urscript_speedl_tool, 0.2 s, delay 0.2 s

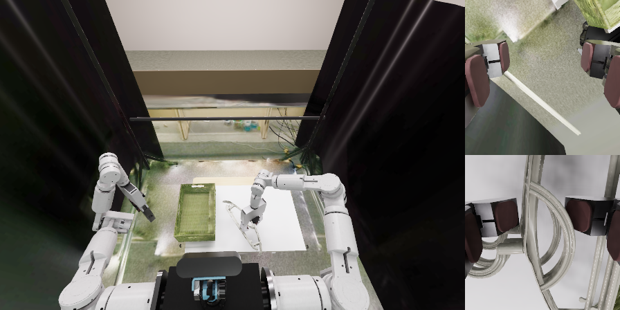R 134 1242 511, 0 100 0, -87 0 -49, 37. L -499 1039 497, 4 100 -6, 79 -7 -61, 102. Camera 1298, 1 73 69, 100 -1 0

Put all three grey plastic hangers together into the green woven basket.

speedl(in_tool([-0.001, -0.004, -0.004, 0.01, 0.01, 0.01]), a=5) # right
rq_move(191) # right
speedl(in_tool([0.000, 0.000, 0.000, 0.00, 0.00, 0.00]), a=5) # left
rq_move(0) # left
